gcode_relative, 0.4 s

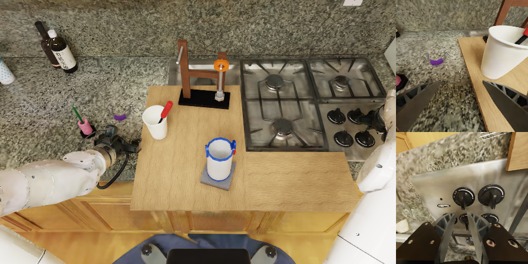R 567 -563 81, 29 -20 -94, 17 97 -15, 24. L 533 282 56, 78 -19 -60, -20 -98 4, 84. Camera -3 -2 877, 57 4 -82, 3 -100 -3

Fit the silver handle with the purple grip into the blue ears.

T1 G91 G1 X0.0 Y-0.3 Z-0.1 A-0.1 B0.1 C0.0 S25.1
T2 G91 G1 X35.6 Y26.8 Z-8.2 A1.1 B0.6 C7.2 S84.8
